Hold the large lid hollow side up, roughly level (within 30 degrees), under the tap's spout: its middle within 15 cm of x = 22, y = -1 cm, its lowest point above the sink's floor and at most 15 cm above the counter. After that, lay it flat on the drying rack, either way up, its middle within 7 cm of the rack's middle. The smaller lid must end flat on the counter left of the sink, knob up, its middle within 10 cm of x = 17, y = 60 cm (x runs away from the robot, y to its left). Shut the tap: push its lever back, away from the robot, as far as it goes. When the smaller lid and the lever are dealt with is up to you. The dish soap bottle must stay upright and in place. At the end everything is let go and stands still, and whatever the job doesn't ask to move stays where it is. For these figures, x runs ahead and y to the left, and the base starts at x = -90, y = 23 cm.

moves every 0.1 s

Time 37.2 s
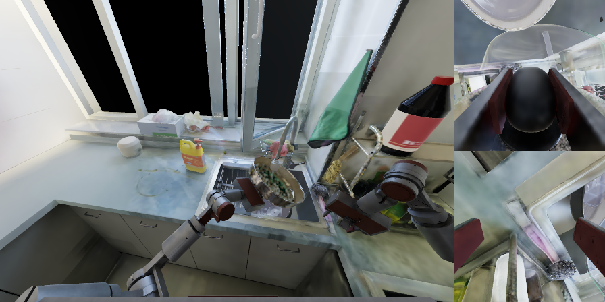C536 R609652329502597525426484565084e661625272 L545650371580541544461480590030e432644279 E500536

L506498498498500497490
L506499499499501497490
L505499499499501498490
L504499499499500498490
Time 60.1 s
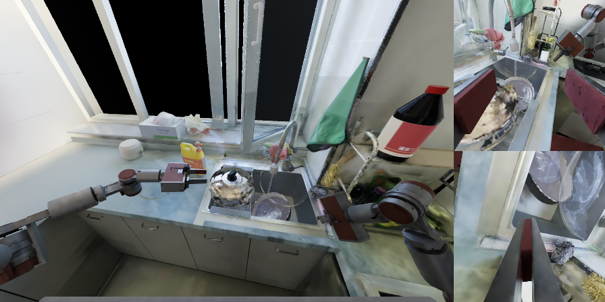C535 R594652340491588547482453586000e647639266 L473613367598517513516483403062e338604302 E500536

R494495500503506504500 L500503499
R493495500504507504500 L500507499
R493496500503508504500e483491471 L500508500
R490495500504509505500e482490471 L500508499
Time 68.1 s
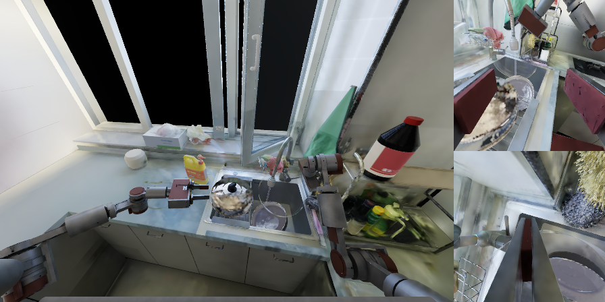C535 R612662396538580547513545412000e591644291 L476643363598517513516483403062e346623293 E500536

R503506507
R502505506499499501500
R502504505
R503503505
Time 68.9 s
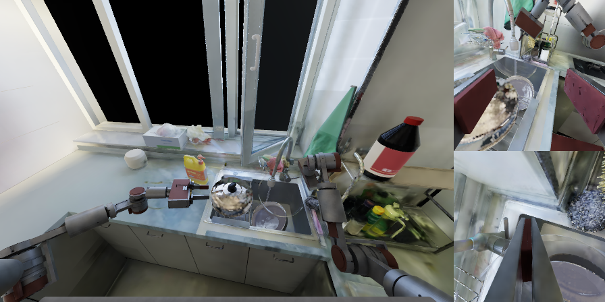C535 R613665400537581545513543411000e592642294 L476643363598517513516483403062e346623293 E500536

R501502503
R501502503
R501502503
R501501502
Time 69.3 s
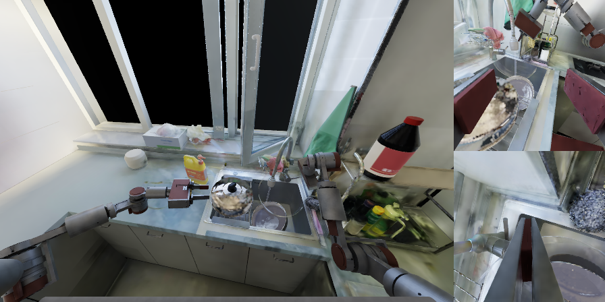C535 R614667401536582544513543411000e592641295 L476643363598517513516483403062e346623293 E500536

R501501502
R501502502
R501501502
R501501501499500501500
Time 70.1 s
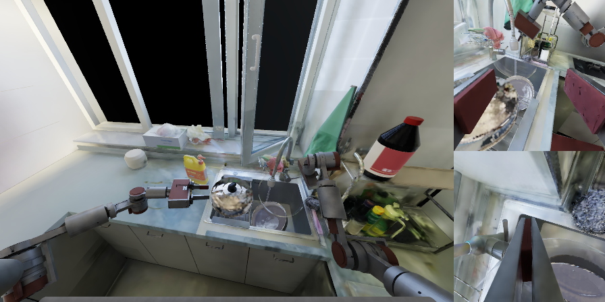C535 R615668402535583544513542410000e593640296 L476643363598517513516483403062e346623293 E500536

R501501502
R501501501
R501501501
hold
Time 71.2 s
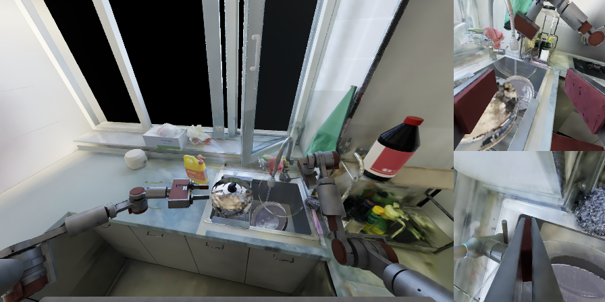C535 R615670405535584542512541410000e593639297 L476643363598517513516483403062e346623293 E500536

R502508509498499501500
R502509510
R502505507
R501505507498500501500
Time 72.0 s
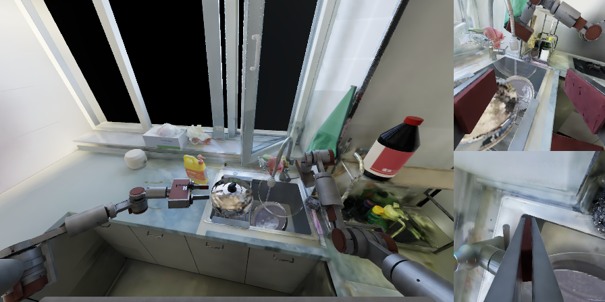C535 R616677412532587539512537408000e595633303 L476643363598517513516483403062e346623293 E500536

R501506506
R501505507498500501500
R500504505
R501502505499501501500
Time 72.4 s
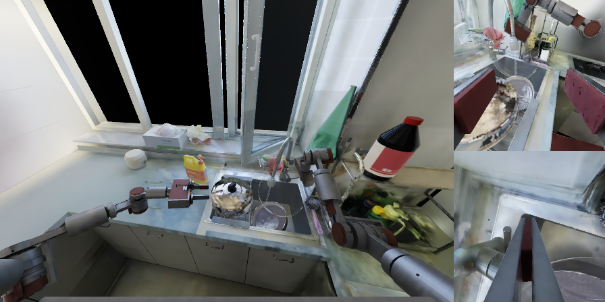C535 R617679414531588536511534407000e595630306 L476643363598517513516483403062e346623293 E500536

R500504504
R500504504499501500500
R500504504
R501501503
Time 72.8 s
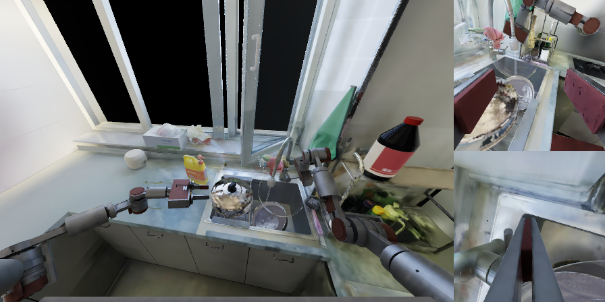C535 R617681416531589535510533406000e595628308 L476643363598517513516483403062e346623293 E500536

R500501502499500501500
R500502503
R500502503499501500500
R500502502
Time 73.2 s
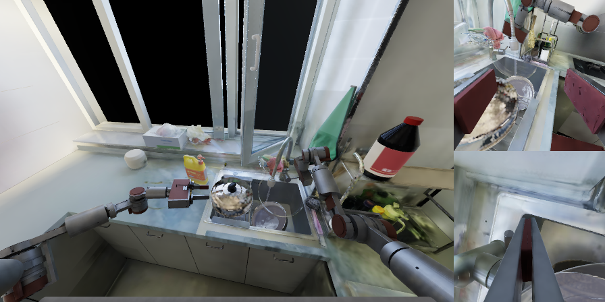C535 R617682417530589533509532406000e596625310 L476643363598517513516483403062e346623293 E500536

R500501503
R500502502499500501500
R500501502
hold
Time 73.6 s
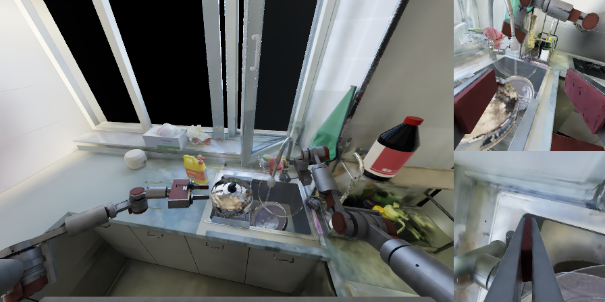C535 R617683417530590532509531405000e596624312 L476643363598517513516483403062e346623293 E500536

R500501501
R500502502
R500501502
R500501501
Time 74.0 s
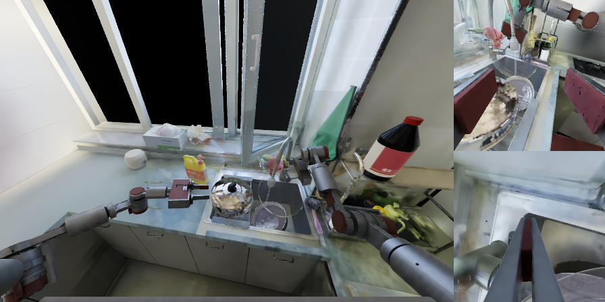C535 R617683418530590533509531405000e596623312 L476643363598517513516483403062e346623293 E500536

R500501501
R500501502
R500501502
R500501501
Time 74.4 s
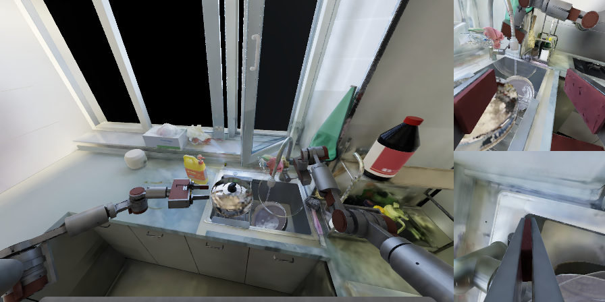C535 R617684419530590532509531405000e596622313 L476643363598517513516483403062e346623293 E500536

R500502501e495495502
R500501501500501500514e495495502
R499499501500501500508
R500499502500500500505
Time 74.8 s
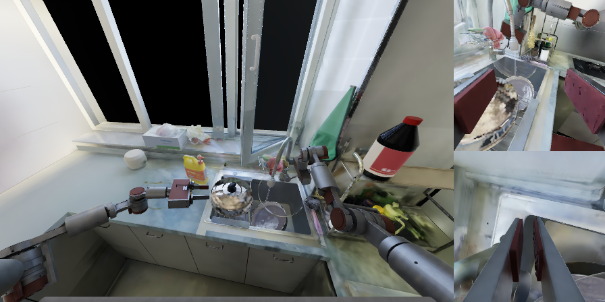C535 R617684420530590532507532405009e595621313 L476643363598517513516483403062e346623293 E500536

hold
hold
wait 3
R499500500500500500507
R499500500500500500507
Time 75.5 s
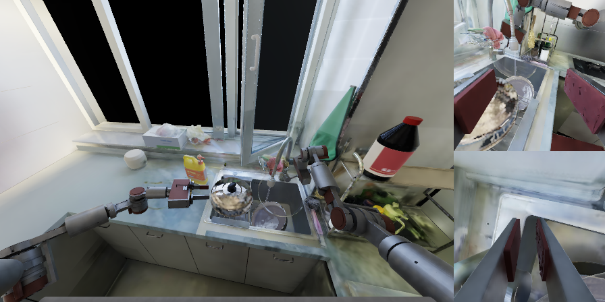C535 R617684420530590532507532405014e595621314 L476643363598517513516483403062e346623293 E500536

R499500500500499500510
R500500499500499500508
hold
hold
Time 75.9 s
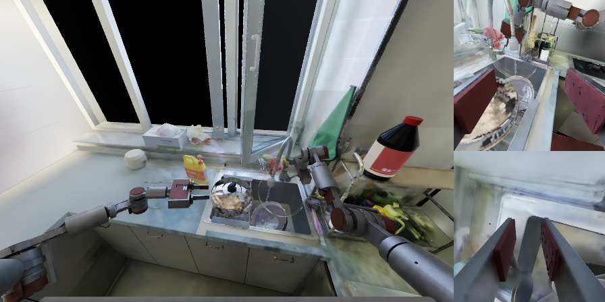C535 R618683420530589533508532406023e595621313 L476643363598517513516483403062e346623293 E500536

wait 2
R499501500499500500507
R499501500499500500507
R500500499500500500510
R500500500500500500507
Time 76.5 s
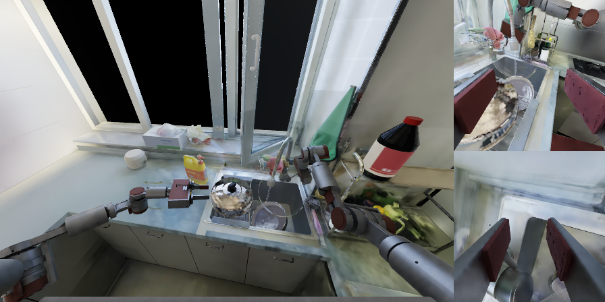C535 R618683420530589533508532406034e595621313 L476643363598517513516483403062e346623293 E500536

R500500500 B500500500
R499502498
hold
hold
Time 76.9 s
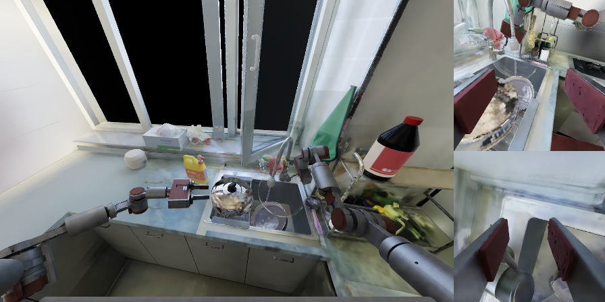C535 R618683420531589534508533406036e595622313 L476643363598517513516483403062e346623293 E500536

hold
R500502501500496500500
R500503503502491500500
R500500500500500500500
R500500500500500500500
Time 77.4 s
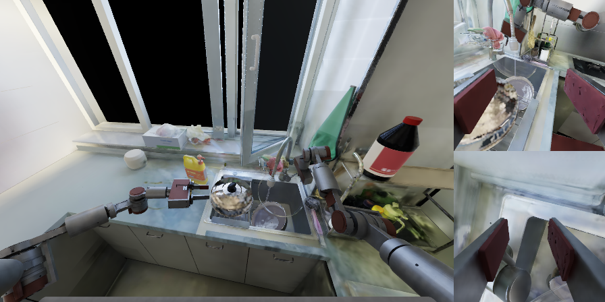C535 R618682420529589535511533406036e595623312 L476643363598517513516483403062e346623293 E500536

R501505496
R500498496
R503501493
R503501493
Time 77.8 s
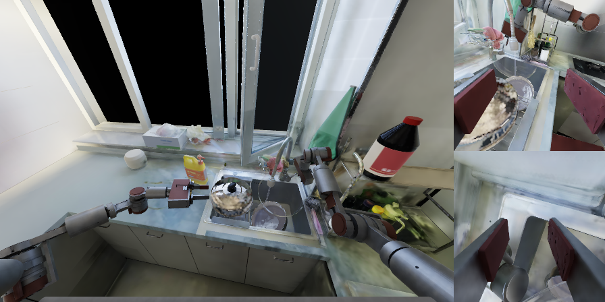C535 R618682419529589536513533407036e596625311 L476643363598517513516483403062e346623293 E500536

R501501497
hold
hold
R501499501501495499500
R501499503503491499500
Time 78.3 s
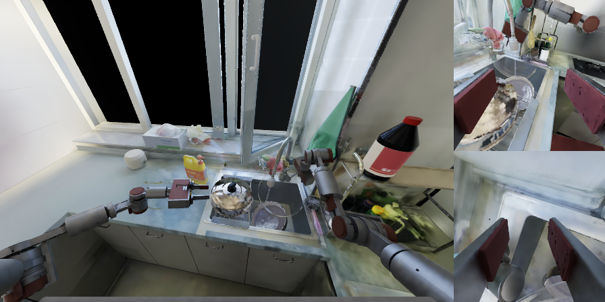C535 R618682419527588538518534408036e596627309 L476643363598517513516483403062e346623293 E500536

R501501503503490499500
R502501504502490498500
R503500504502493499500
R502500503502494499500
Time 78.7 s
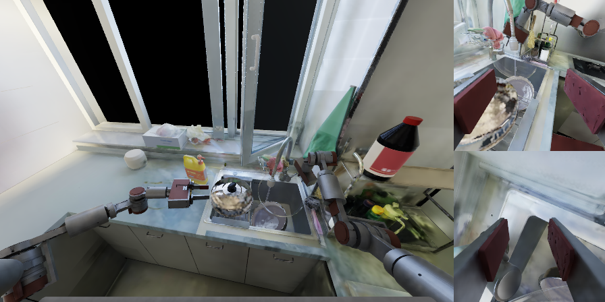C535 R618682419524588542526536410036e597630306 L476643363598517513516483403062e346623293 E500536

R500500500500500500500
R500500500500500500500
hold
hold
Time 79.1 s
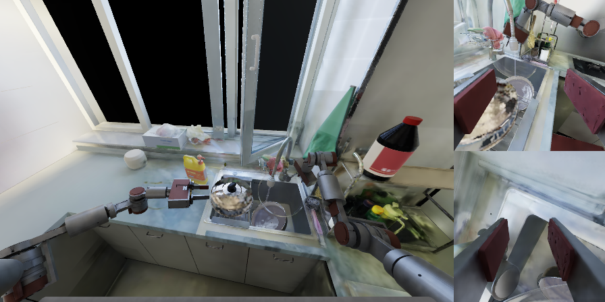C535 R618683419524588542527535410036e597630306 L476643363598517513516483403062e346623293 E500536

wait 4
R500500501499501500500
R500500502
R500500503500502500500
R500501502499502500500
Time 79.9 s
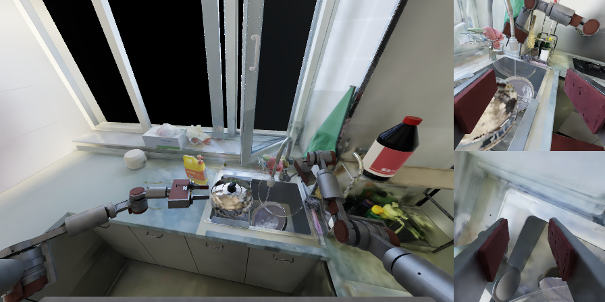C535 R618682419524588541526535410036e597629307 L476643363598517513516483403062e346623293 E500536

hold
R500500500500500500500
B500500500
hold
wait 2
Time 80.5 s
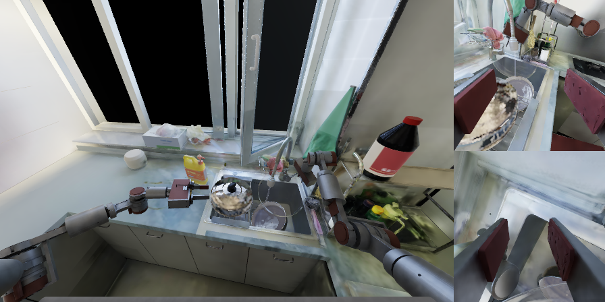C535 R618683418524588541526535410036e597630306 L476643363598517513516483403062e346623293 E500536

R500498497500503500484
R499496495501505500484
R498497495501507499494
R498497496501508499500
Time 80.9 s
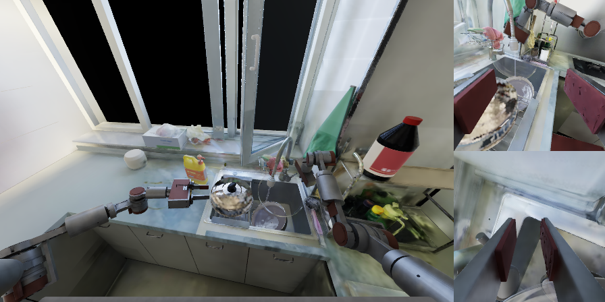C535 R618682417528587540519536409021e596631306 L476643363598517513516483403062e346623293 E500536

R498498500499506500500
R498501503498505501500
R498500503499503501500
R499499503
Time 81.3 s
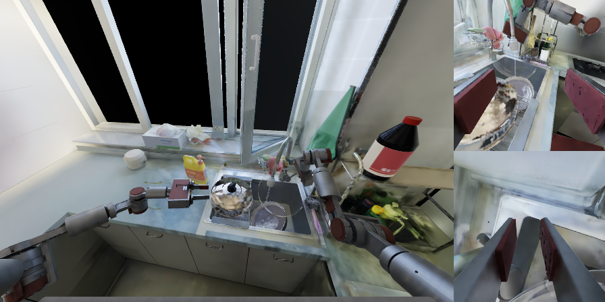C535 R617682417530588537513534407021e594628308 L476643363598517513516483403062e346623293 E500536

R500501503499499500500
R500501503
R500501503499500501500
R500501503
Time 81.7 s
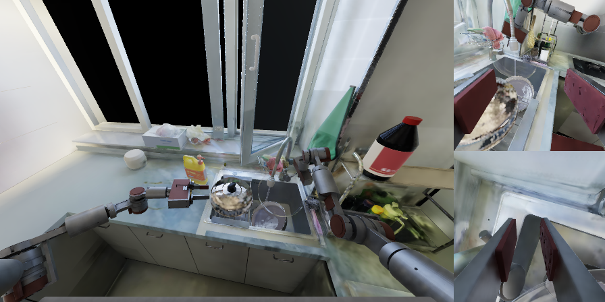C535 R617682418529589536514533407021e594626310 L476643363598517513516483403062e346623293 E500536

R499501503499500500500
hold
R500500501
R500501502500499500500
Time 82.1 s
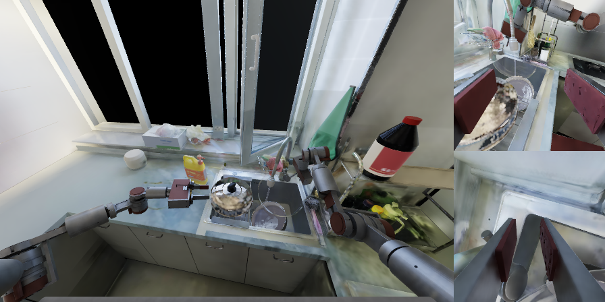C535 R616682419529589535514532406021e594624311 L476643363598517513516483403062e346623293 E500536

R501501502
R501501502499499500500
R500501502
hold
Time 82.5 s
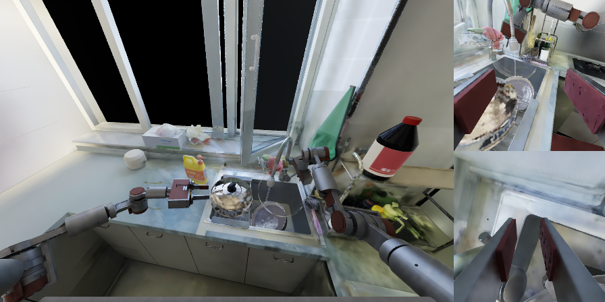C535 R617683420529589535515531406021e595623312 L476643363598517513516483403062e346623293 E500536

R500500502500499500500
R500501502
R500501502500498500500
R500500502500499500507
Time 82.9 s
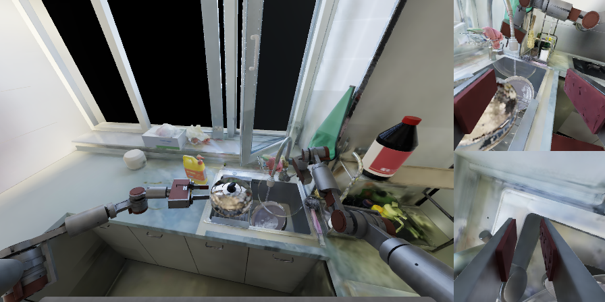C535 R616683420527590535516531406023e595623312 L476643363598517513516483403062e346623293 E500536

R501499502500499500507
R501499501500499500510
R500499500500500499508
hold
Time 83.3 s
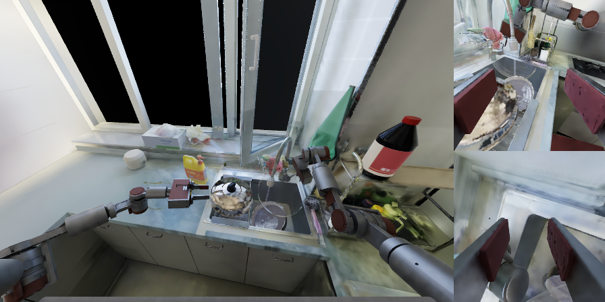C535 R616683421528589535517531407035e595622313 L476643363598517513516483403062e346623293 E500536

hold
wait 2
R500500500500500500506
R500500500500500500506
hold
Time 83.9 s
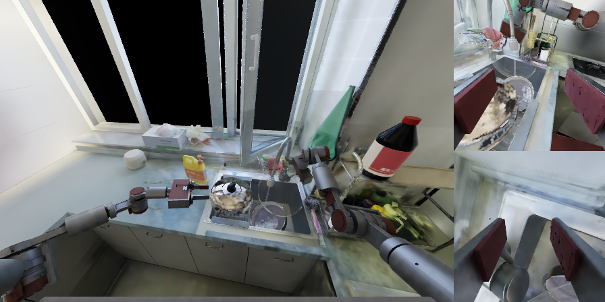C535 R616683421528589535517532407040e595622313 L476643363598517513516483403062e346623293 E500536

hold
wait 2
R500500500500500500506
R500500500500500500506
hold
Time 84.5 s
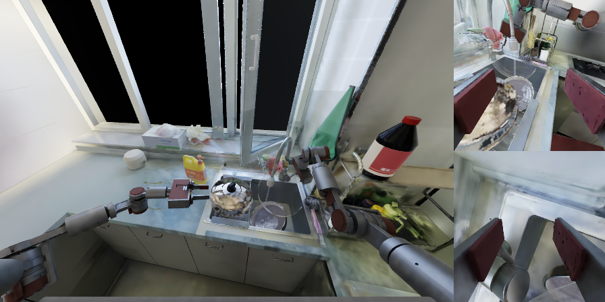C535 R617683421528589535517532407045e595622313 L476643363598517513516483403062e346623293 E500536

hold
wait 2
R500500500500500500505
R500500500500500500505
R500500500500500500507
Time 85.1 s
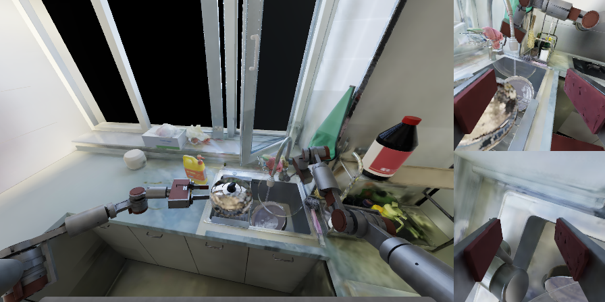C535 R617683421528589535518531407049e595622313 L476643363598517513516483403062e346623293 E500536

R500500500500500500506
hold
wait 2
R500499501500501501506
R500499501500501501506
